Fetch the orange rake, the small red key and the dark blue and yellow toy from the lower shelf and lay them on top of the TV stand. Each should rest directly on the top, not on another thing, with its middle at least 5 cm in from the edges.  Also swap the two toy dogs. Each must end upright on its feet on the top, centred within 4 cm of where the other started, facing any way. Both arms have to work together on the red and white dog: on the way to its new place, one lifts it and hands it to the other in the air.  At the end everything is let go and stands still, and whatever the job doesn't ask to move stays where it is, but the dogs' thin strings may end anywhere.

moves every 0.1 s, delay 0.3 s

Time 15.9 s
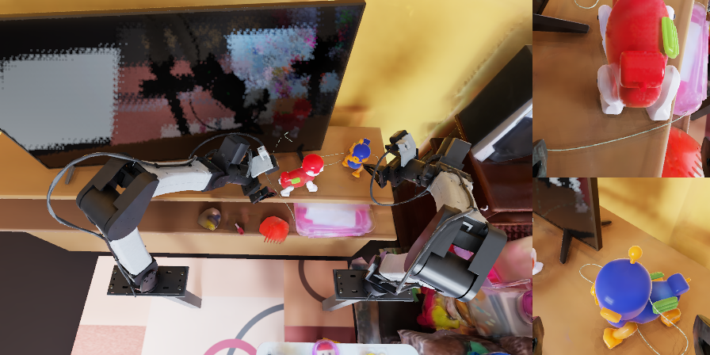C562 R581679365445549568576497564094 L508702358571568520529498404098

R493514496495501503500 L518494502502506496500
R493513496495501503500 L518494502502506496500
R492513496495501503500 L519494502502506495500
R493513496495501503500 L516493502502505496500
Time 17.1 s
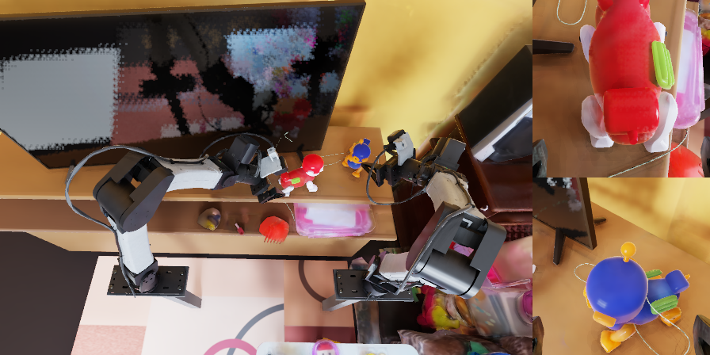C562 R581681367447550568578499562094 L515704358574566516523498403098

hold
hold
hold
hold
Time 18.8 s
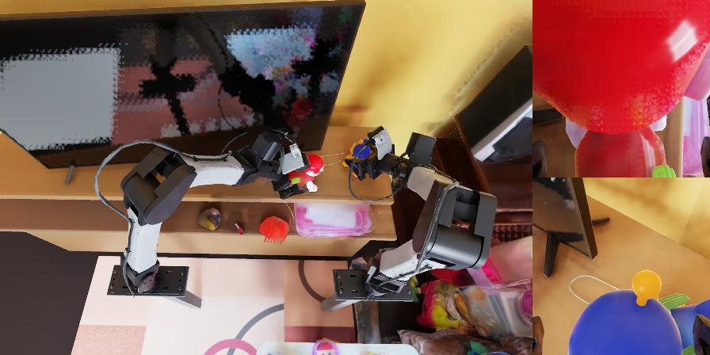C562 R572690376445551566578502563094 L531702361577562515520500402098

R501500502500501500488 L496505502498496502488
R501499502501501500488 L497504502499497502488
R501499502501500500488 L498503501499498502488
R500500501500500500488 L498502501500499501488
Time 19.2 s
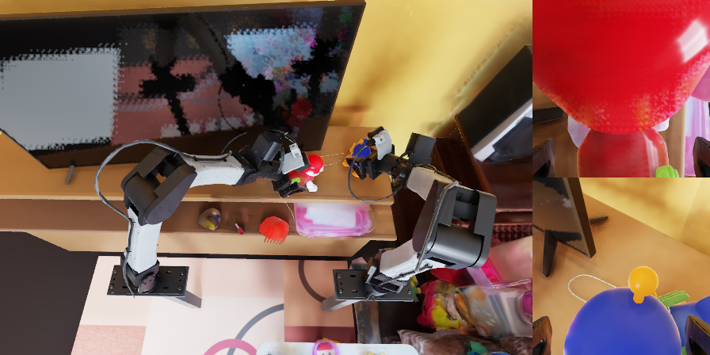C562 R573691376446552566578503562081 L531702361576563516521499402085

R500500500500500500488 L500500500500500500488
R500499500500500500488 L500500500500500500488
R500499500500500500488 L500499500500500500488
R501499500500500500488 L501499500500500500488
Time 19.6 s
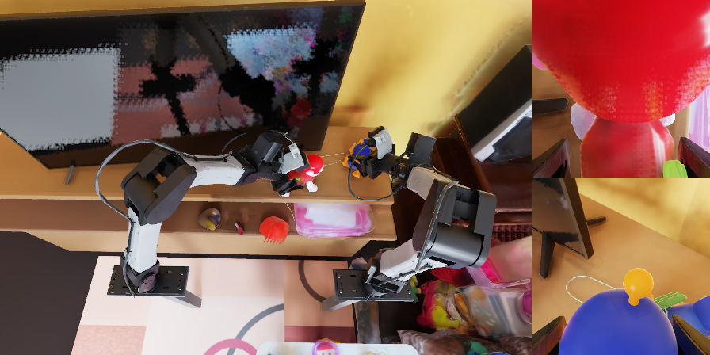C562 R573691377446552567579503562062 L530703362574565517523499403067

R501499500500500500494 L500499500500500500488
R500499500501500500494 L500499500500500500488
R500499500500500500494 L500500500500500500494
R500499500500500500504 L500500500500500500494
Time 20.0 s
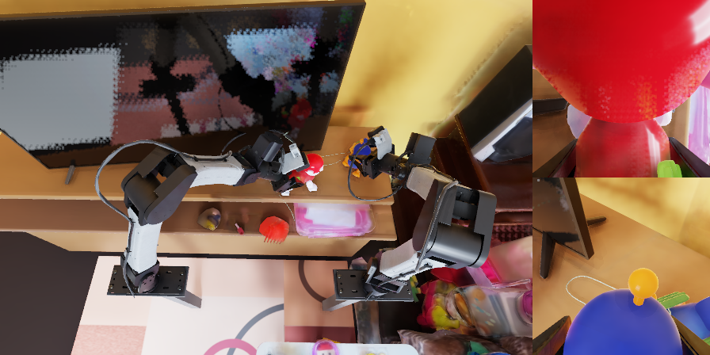C562 R573691377446552566579503562058 L530703362574565517523499403054

R501497500 L497492496500501500494
R500495500 L495485491500502500504
R500493501 L487482479501504500500
R500491501 L480480468501506499500
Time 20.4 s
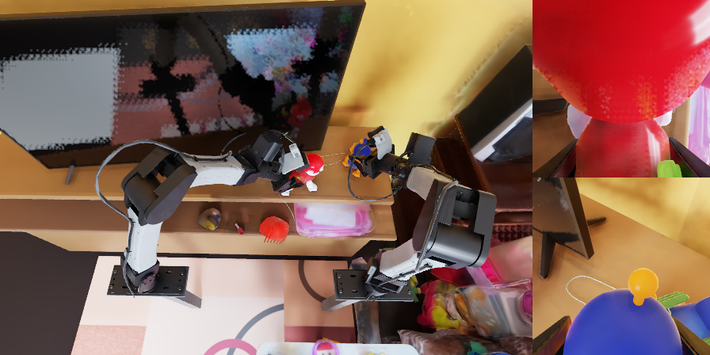C562 R573691377446552566579503562058 L530703362574565517523499403054

R501490501 L479479464502507498500
R501487502 L479479461503509497500
R501485502 L479481458503510496500
R501483503503500499500 L478484457503511496500
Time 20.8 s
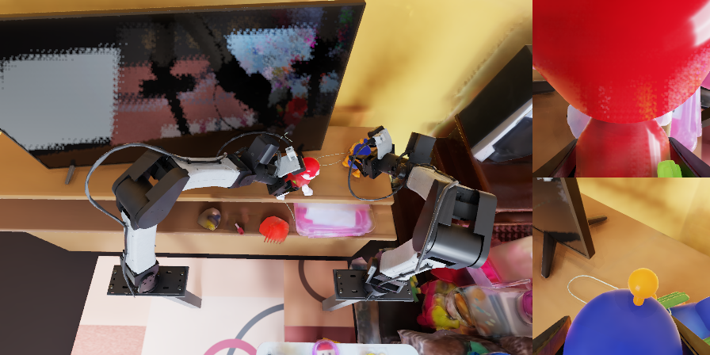C562 R573691376446552566579504562058 L525703357572567515523497403054

R501480504504500499500 L478484457503511495500
R501476505504499499500 L477483458503511495500
R501473507505499499500 L477482459503510495500
R501469508507499498500 L474479463503508495500
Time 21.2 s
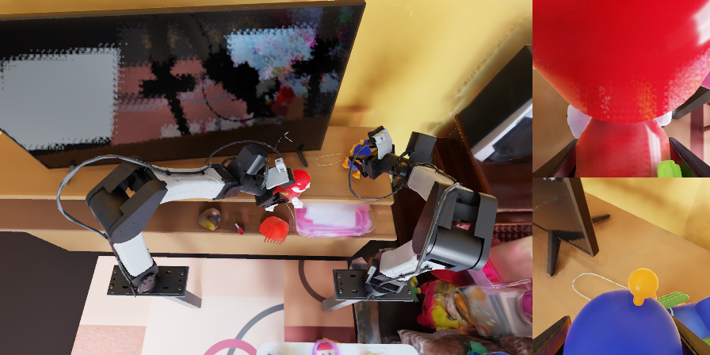C562 R572690375446554565579506562058 L517701346572568511518497402054

R501466509508499498500 L469479465502506496500
R502465509508499498500 L469480469502505496500
R502465509508499498500 L470473479502502495500
R501466508508499498500 L471470488502499496500
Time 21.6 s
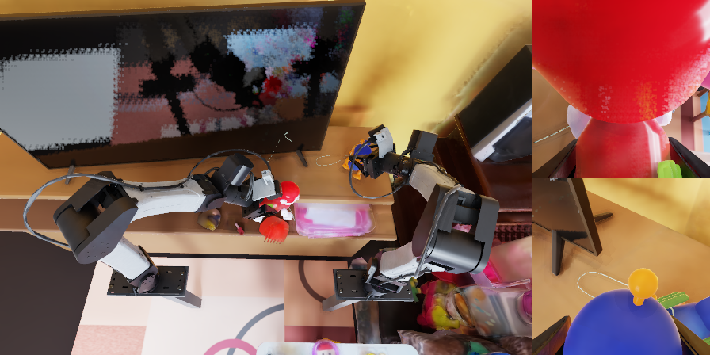C562 R572688375445555563579508561058 L508698335574567508513498401054

R501467508508499498500 L473469494502497496500
R501470507508499499500 L481476495502499496500
R501472507508499499500 L488478496502500496500
R500474506507499499500 L493478496502501496500
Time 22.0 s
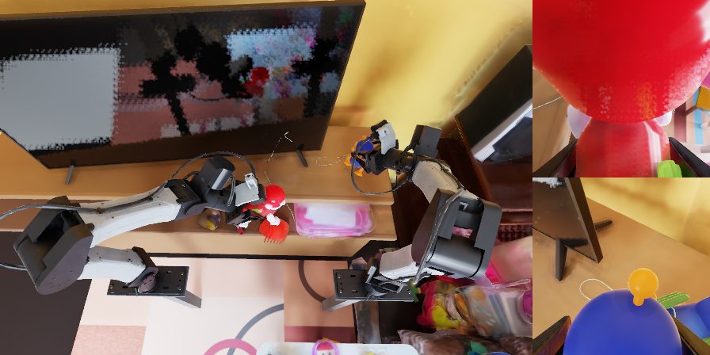C562 R573684375446555563579508561058 L499690330574567509514497401054

R500473506507499499500 L496475498503502495500
R500473507507499499500 L499471501504502494500
R501474507508499499500 L501470502505502494500
R501475507507499499500 L502471500505502494500
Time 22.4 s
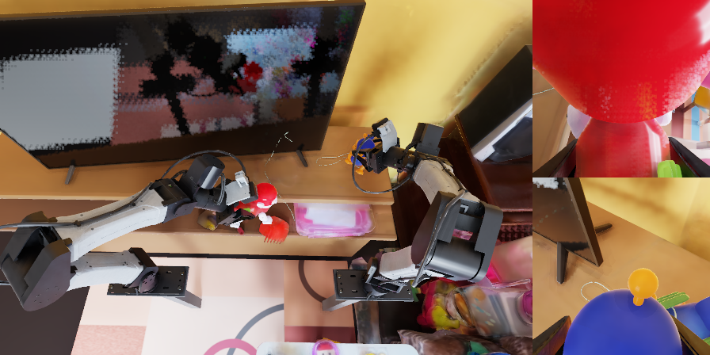C562 R573682375446555563579507561058 L494687329572569510518496402054

R500476506507499499500 L502472500505502494500
R500475506507499499500 L501473501504502494500
R500475506507499499500 L501473501504502494500
R500475506507499499500 L501476501504502494500
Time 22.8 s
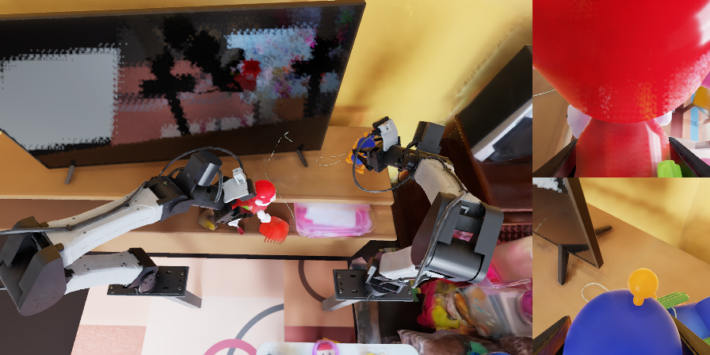C562 R573681375446555563579507561058 L493684329572568511518496402054

R500476507508499499500 L502478500505502494500
R501477506508499499500 L502481500504503494500
R501478506507499499500 L502482500504503495500
R500478506507499499500 L502482500504503495500
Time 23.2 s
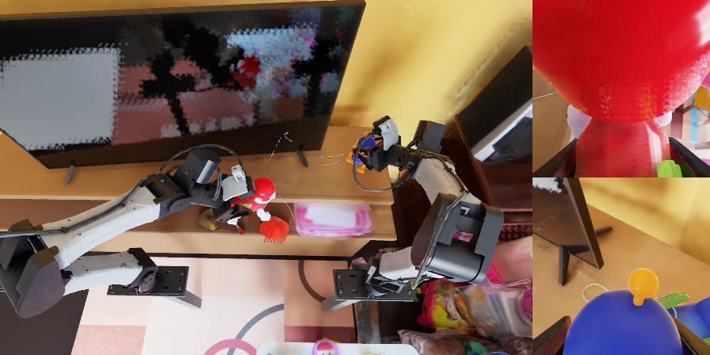C562 R573680375446555563579507561058 L493681329572568511519496402054

R500481505506499499500 L502482500504503495500
R499488503504499500500 L502485499503502495500
R499495501 L501491499502502497500
R499499500 L501496499
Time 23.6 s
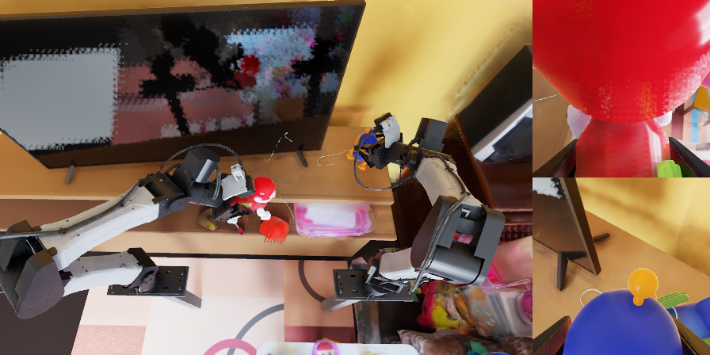C562 R573677376447553566579504561058 L493679330573567512518497402054

R499499500
hold
hold
hold
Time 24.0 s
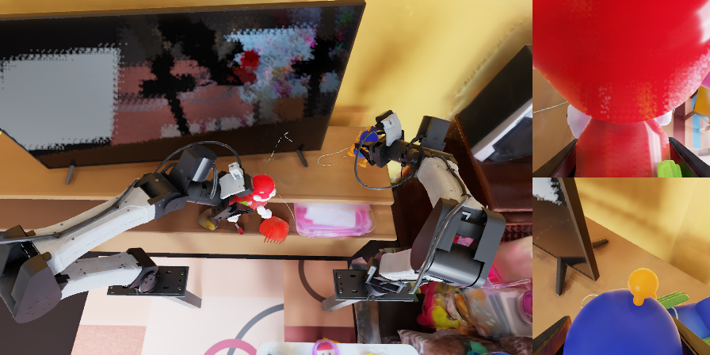C562 R573675377446552566579503561058 L493676329576564511516498401054

hold
hold
hold
R488505492500495499500
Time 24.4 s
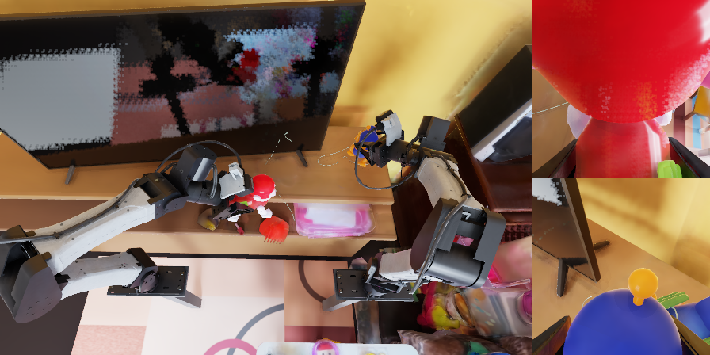C562 R573675377446552566578503562058 L493676329576564511516498401054

R476509483500489499500
R471512478500487499500
R466517471498485500500
R464522468497484500500
R462523467497483500500
R462522467497482500500
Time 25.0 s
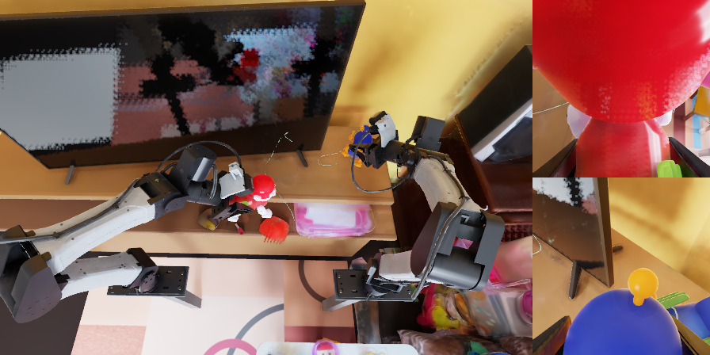C562 R567674374441551563573500569058 L493676329576564511516498401054

R461521467497481500500
R463519468498482500500
R463519469498482500500
R462519469497481500500
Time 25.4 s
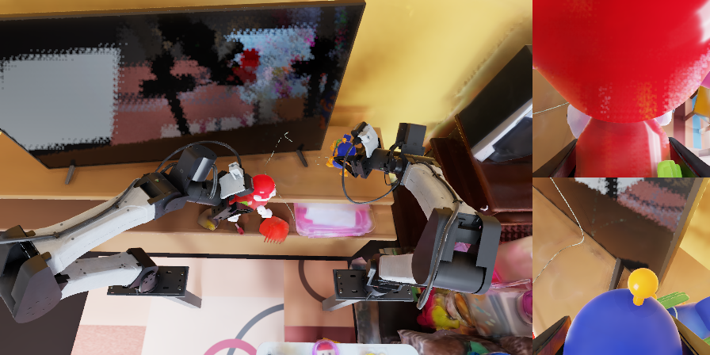C562 R554678367431551551559500581058 L493676329576564511516498401054

R466517473497483500500
R465516477496481500500
R462516481495479499500
R470511487496483499500
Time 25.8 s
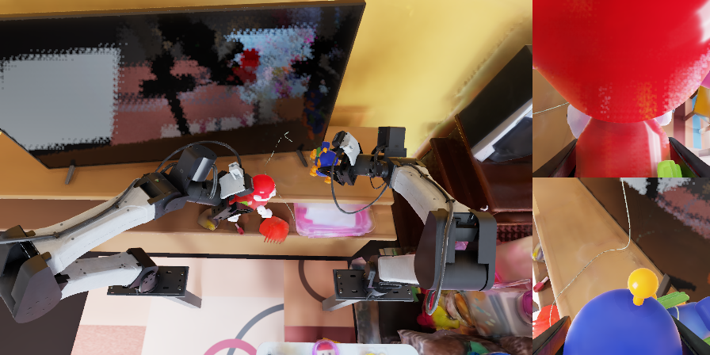C562 R542680360422550537542498591058 L493676329576564511516498401054

R474505500500485500500
R478504507500486501500
R479508509498486500500
R484508505498488500500
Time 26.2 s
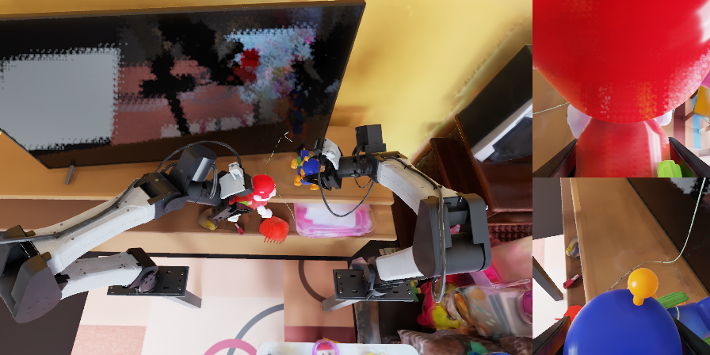C562 R530683356417552520524501597058 L493676329576564511516498401054

R489511501500492501500
R493514498500494501500
R496516496498496500500
R497518496497497500500
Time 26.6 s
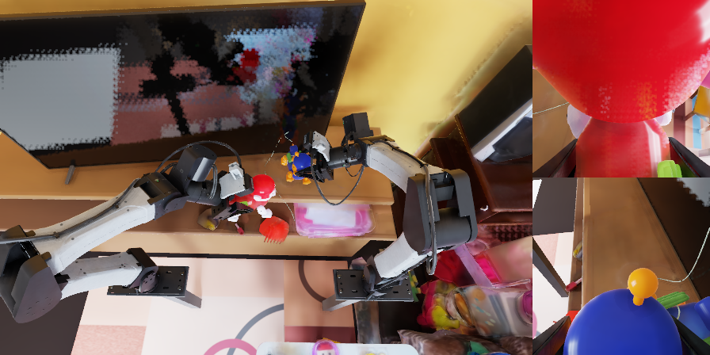C562 R525683360415552510512501599058 L493676329576564511516499401054

R497517496497497500500
R497515495497497500500
R498516494496498500500
R498516494497498500500
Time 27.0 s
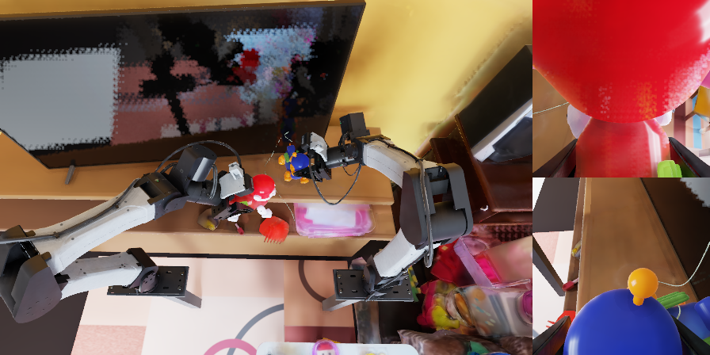C562 R524685361415552508509499600058 L493676329576564512516499401054

R498516493496498500500
R499516491495498500500
R499515490495498500500
R499514490495498500500
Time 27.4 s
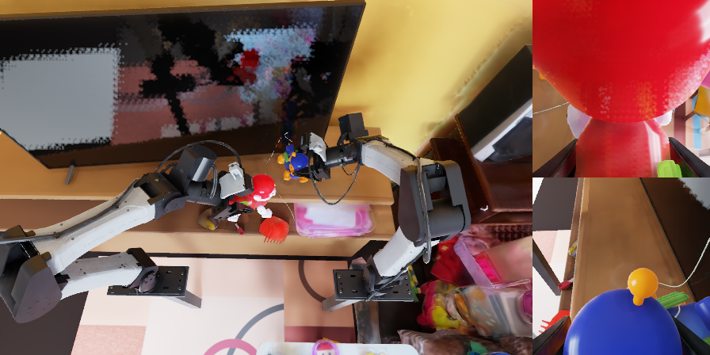C562 R523687362415551509509498600058 L493676329576564512516499401054

R499514490494499500500
R499514490494499500500
R500513491495499500500
R500508493497499500500
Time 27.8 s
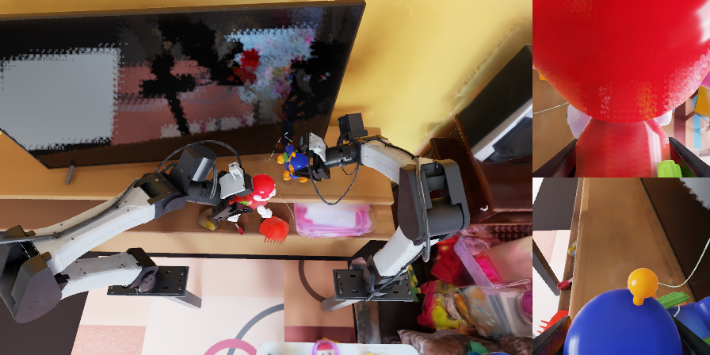C562 R523687362414551508508498600058 L493676329576564512516499401054

R500503497
R500501498499500500540
R500500499500500500540
R501501500500500499522
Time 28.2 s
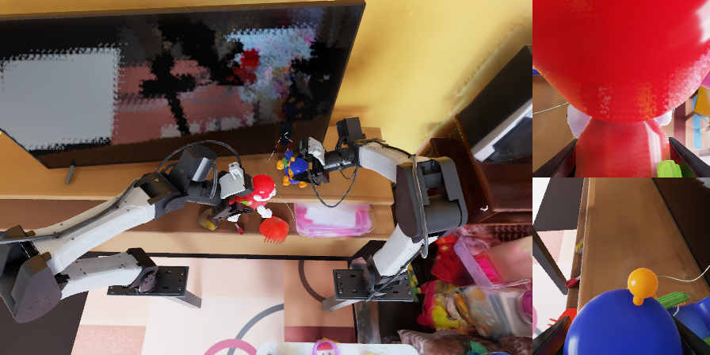C562 R523690360414551505507502600058 L493676329576564512516499401054

R501502500
R501502500
R501502501
R502502501
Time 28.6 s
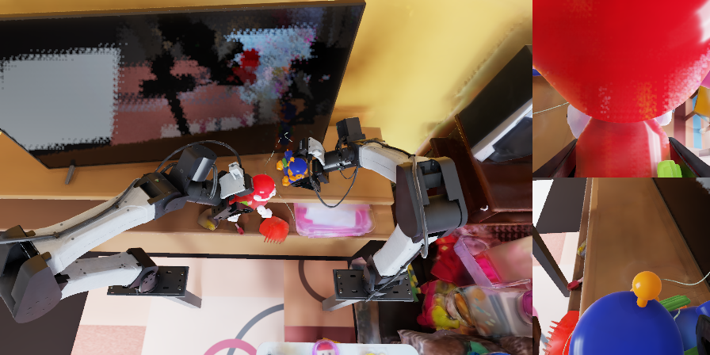C562 R523690359414550505506502600097 L493676329576564512516499401054

R502502501
R502502501
R501502501
hold
hold
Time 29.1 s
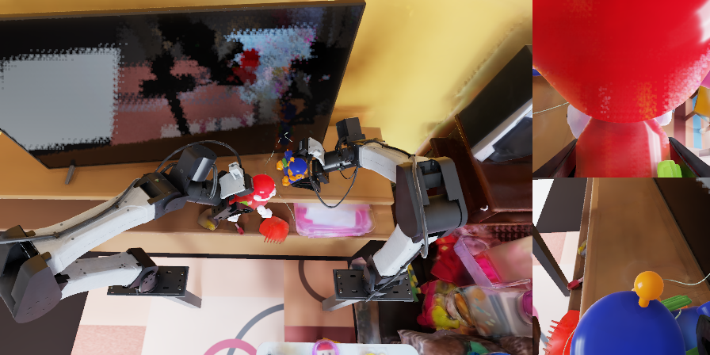C562 R523690359414550504506502600097 L493676329576564512516499401054

hold
hold
hold
R509487500
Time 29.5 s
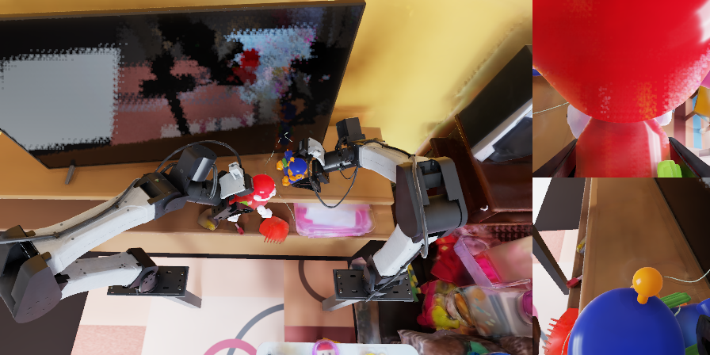C562 R523691359414551505507502600097 L493676329576564512516499401054

R517475499
R517458495504501501500
R514443495510502501500
R499441479510504499500
R489448469508507497500
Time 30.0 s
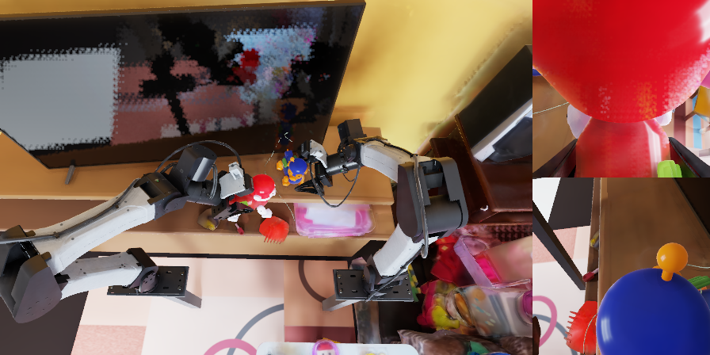C562 R526690356416554500507511599098 L493676329576564512516499401054

R483456457503509498500
R482464453497512499500
R483466455494514502500
R483465458494515505500
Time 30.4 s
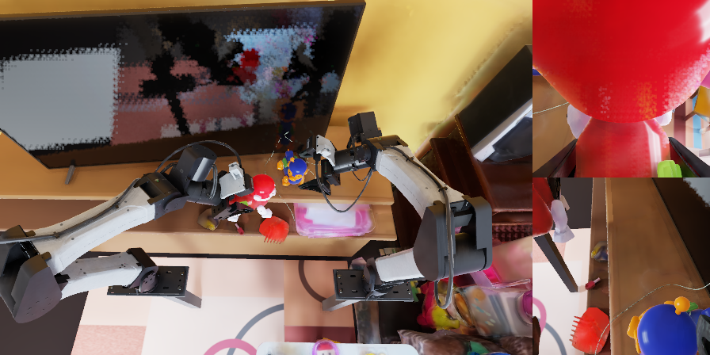C562 R525672347416554508508498600098 L493676329576564512516499401054

R486477472493513505500
R490489486492512503500
R493501497492510500500
R494503499494508500500
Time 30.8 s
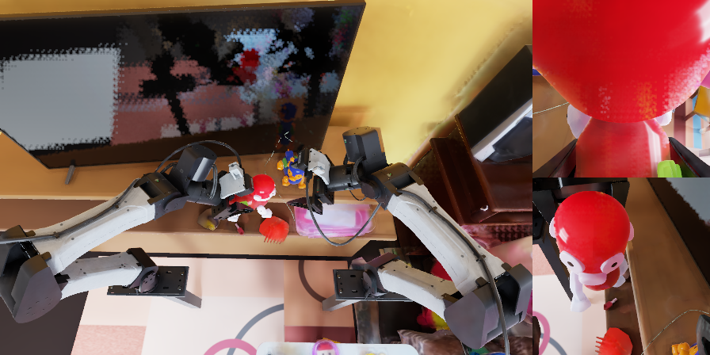C562 R517658331415551515514495599098 L493676329576564512516499401054

R494499499497507501500
R495498498498506502500
R495497498499505502500
R495497498499505501500
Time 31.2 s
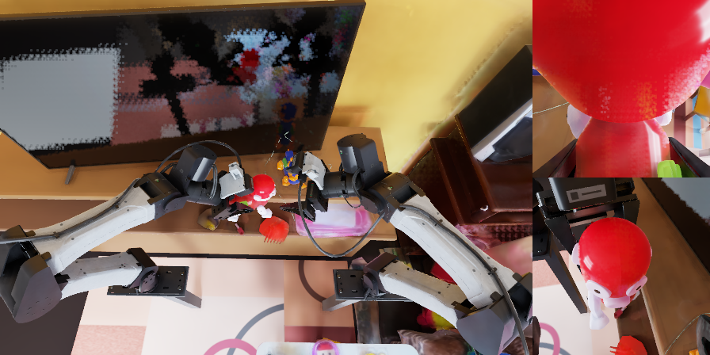C562 R513657328415550517520500598098 L493676329576564512516499401054

R497498499499504501500
R500499502500504501500
R501498503500504501500
R501499502
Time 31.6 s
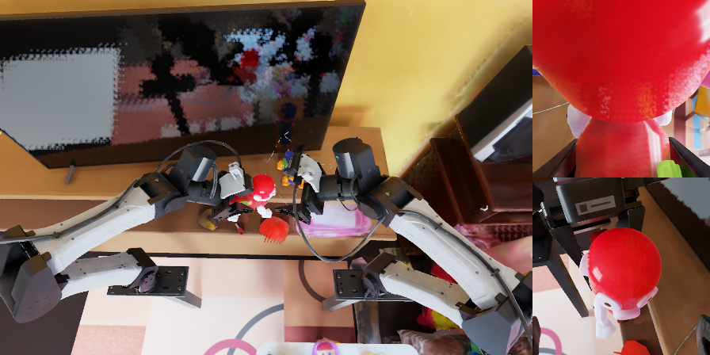C562 R511656326415550518522501598098 L493676329576564512516499401054

R501499501
R501498501
hold
hold
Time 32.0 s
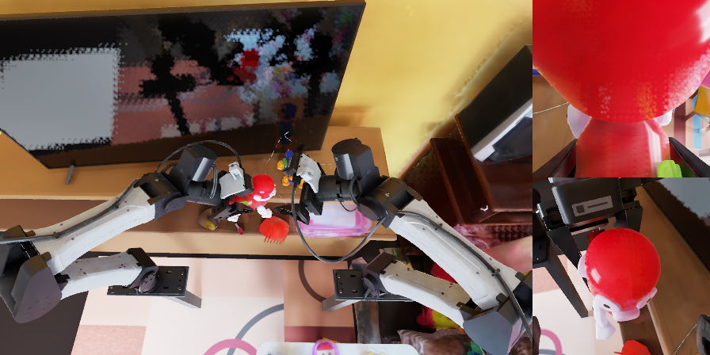C562 R511656326416550520524501597098 L493676329576564512516499401054

hold
hold
hold
hold
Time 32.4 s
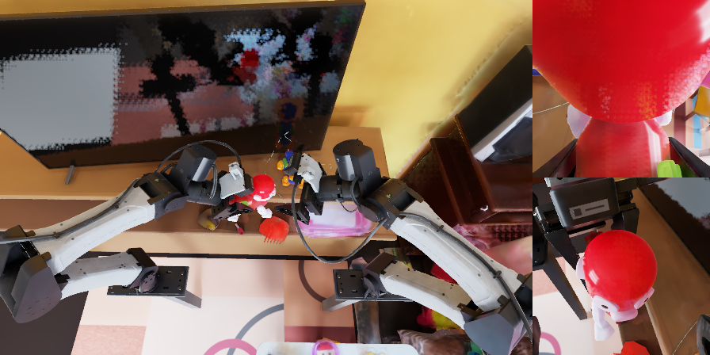C562 R511656327416549521525502597098 L493676329576564512516499401054

R490505502
R480509504
R475516506
R477520507497501497500
R483517507497502497500
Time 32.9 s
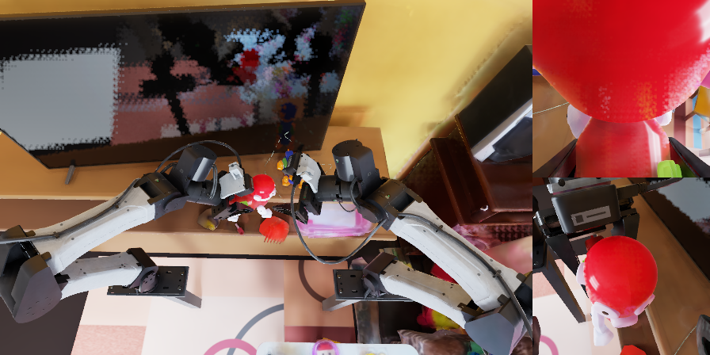C562 R509655327415547522524500597098 L493676329576564512516499401054

R486514506498502498500
R488511505
R489511505
R491511504
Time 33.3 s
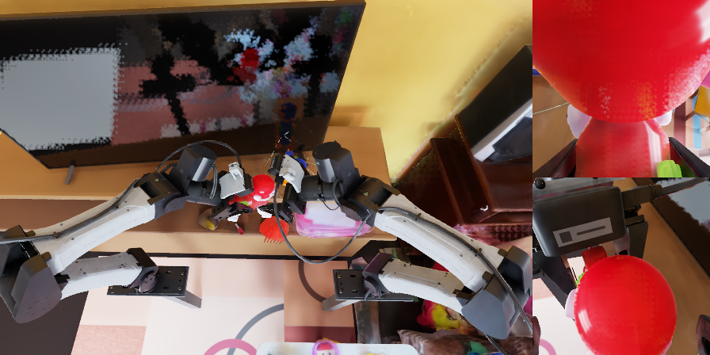C562 R501659329415548520523500597098 L493676329576564512516499401054

R492510504
R493509503
R493509503
R493509504
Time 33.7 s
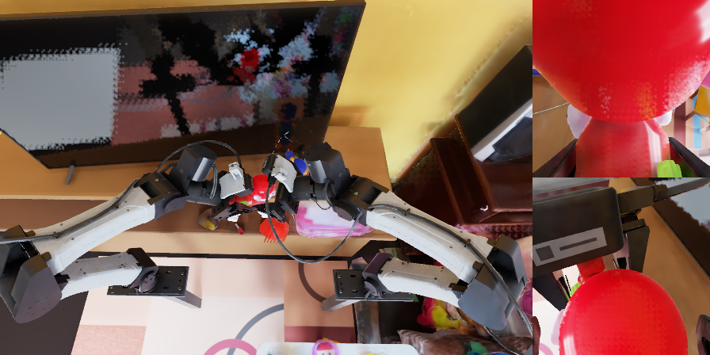C562 R497661330415548521524500597098 L493676329576564512516499401054

R495508503
R497507502
R498505502
R499505502499501499494
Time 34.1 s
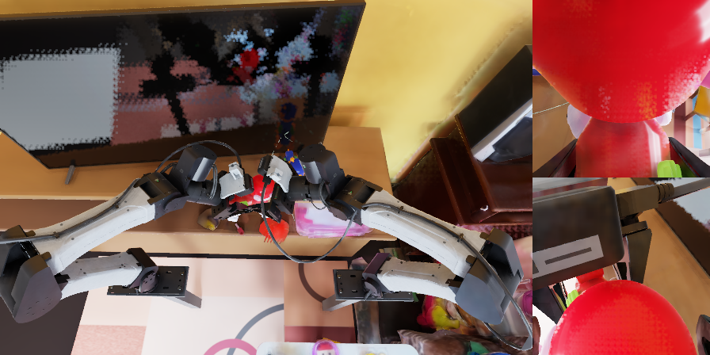C562 R495663330415548521524501597098 L493676329576564512516499401054

R499505502499500499494
R500505501499500499488
R500504501499500499488
R500502501500500499488
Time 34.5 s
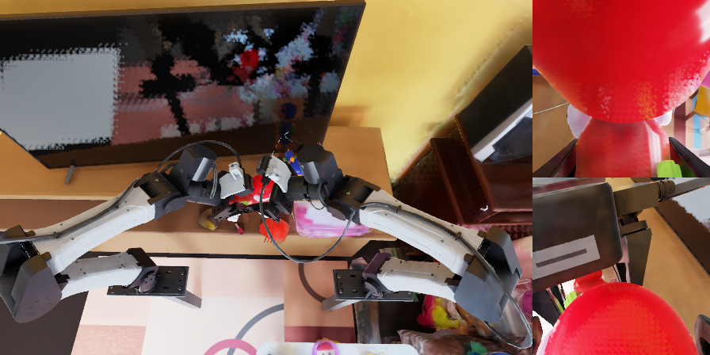C562 R495663330415548521525501597094 L493676329576564512516499401054

R500501501500500500488
R500500501500500500488
R500499501500500500488
R500499500500500500488
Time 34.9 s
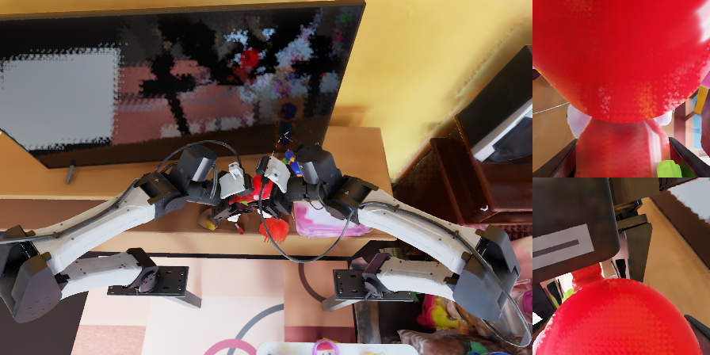C562 R495664330415549521525502597076 L493676329576564512516499401054

R500499500500500500488
R500499500500500500494
R500499500500500500494
R500499500500500500494
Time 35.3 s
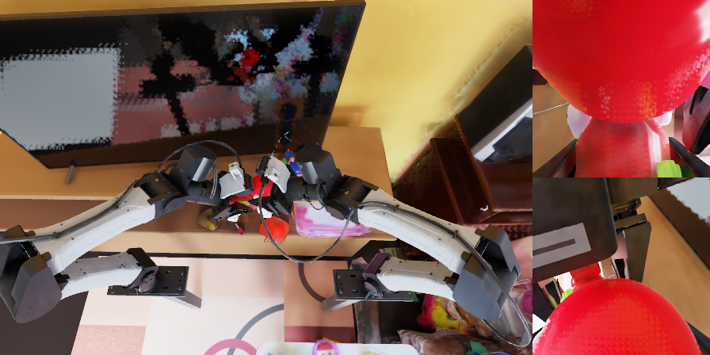C562 R495664331416549521525501597065 L493676329576564512516499401054

R500499500500500500504
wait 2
L500500500500500500540
L500500500500500500540
R499497500 L500500500500500500526
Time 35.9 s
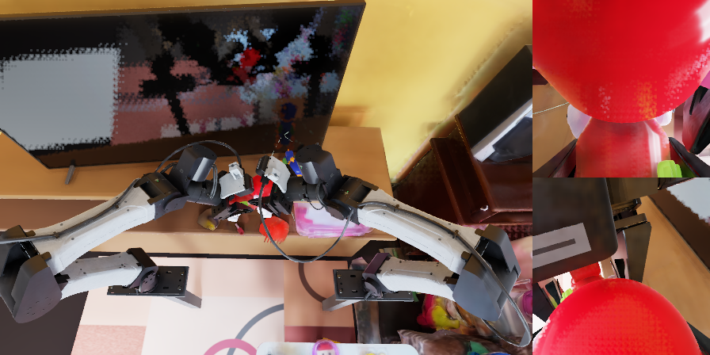C562 R495664331416549521525501597065 L493676329576564512516499401054

R499496500 L500500500500500500505
R499496501
R499496501
R499496501
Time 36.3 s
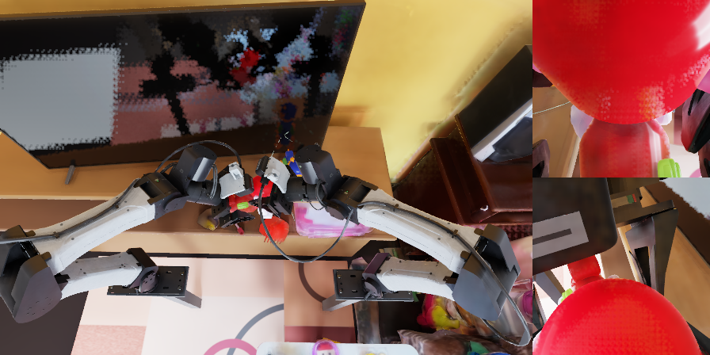C562 R495665331416550521525502597065 L493676329576564512516499401096

R499496500
R514495499 L489501497500497500500
R529494498 L477502494500494500500
R533494496 L473504493500493501500
R535493497502499502500 L476519491497489503500
R537495498 L481533492495486504500
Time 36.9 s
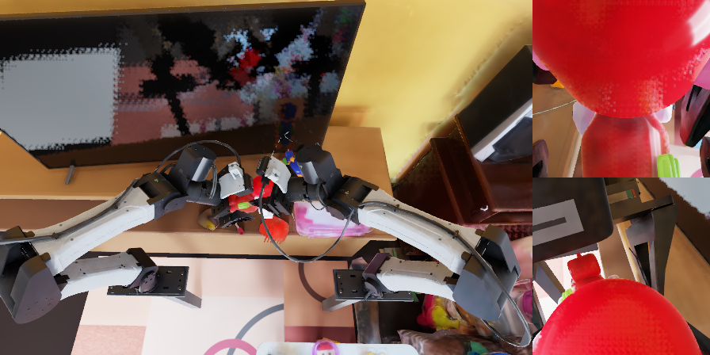C562 R497665331417551521526502596065 L492675330576563513517500401097

R540494500500498500500 L483539493495482504500
R538489502501497501500 L487540493495480504500
R534483504502497503500 L489540495495479505500
R531474507504496504500 L488542498494477505500
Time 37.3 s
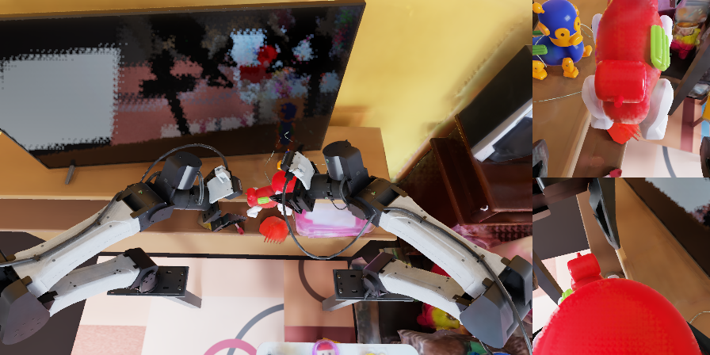C562 R510662332418551526532502595065 L487675328576562521525502403097

R529467510506496505500 L489543500495476505500
R528466511507496505500 L489542500495476505500
R528469513507496505500 L489542500496476505500
R528474514506497504500 L489545502496475505500
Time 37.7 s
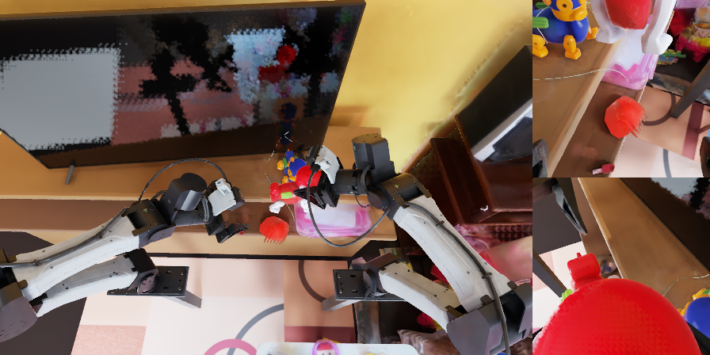C562 R525661336421554529537506593065 L487683325572562531539501408097

R528476516506497504500 L488547502496475506500
R528477516506498504500 L486546503496474506500
R529484518507500504500 L486545503497474505494
R529491519507503504500 L485543503498474505494
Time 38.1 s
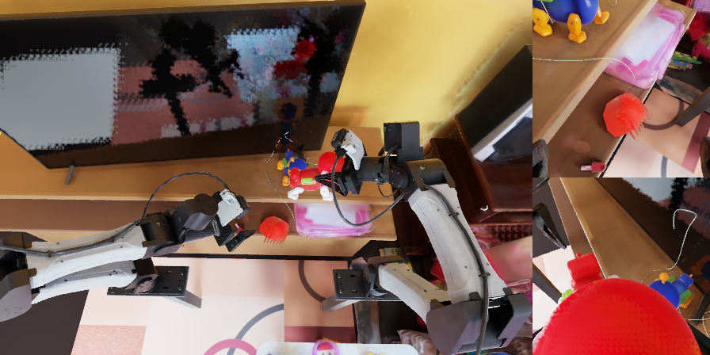C562 R537654342422553533542506590065 L489692323566563541553499415097

R528497518506504504500 L483542503498474505489
R525505518504504504500 L482539503499474504488
R523511520504503504500 L482537503500475503488
R521516521503502504500 L483535503501475503492
